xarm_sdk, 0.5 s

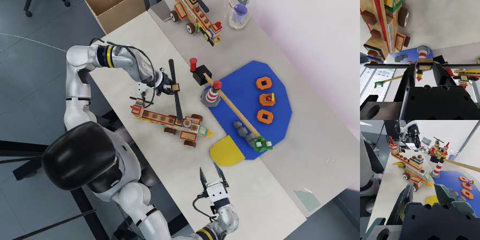R 229 -216 190, 33 88 -34, 94 -30 14, 43. L 311 88 168, 39 -38 -84, 50 85 -16, 31. Camera 177 -135 900, 11 15 -98, 78 -63 0
right.set_servo_cartesian([229.4, -216.1, 189.7, 157.9, -68.4, 93.1])
right.set_gripper_position(442)
left.set_servo_cartesian([310.7, 87.6, 167.6, -169.4, 31.2, 155.3])
left.set_gripper_position(321)

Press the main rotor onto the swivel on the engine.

right.set_servo_cartesian([229.4, -216.1, 189.9, 157.8, -68.4, 93.2])
right.set_gripper_position(455)
left.set_servo_cartesian([294.7, 19.2, 213.8, -173.5, 32.3, 141.2])
left.set_gripper_position(0)
